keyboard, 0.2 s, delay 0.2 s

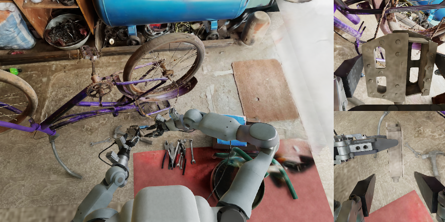R -116 1174 377, -83 55 -8, 19 42 89, 53. L -196 1185 391, 17 38 91, 84 -54 7, 83. Camera 1555, 0 92 40, 100 0 0

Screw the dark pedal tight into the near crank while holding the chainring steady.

R> a20 f13 s1 q1 j1 x1 L> x18
